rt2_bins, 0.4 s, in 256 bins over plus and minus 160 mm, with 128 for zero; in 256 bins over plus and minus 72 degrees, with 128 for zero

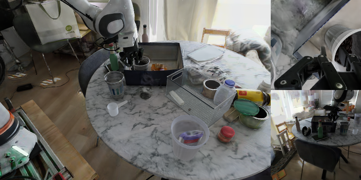R 604 -76 105, 12 -2 -99, 98 -13 12, 31. Camera 115 -583 577, 51 54 -67, 68 -73 -7

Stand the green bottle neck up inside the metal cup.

0 126 132 155 128 128 128 168
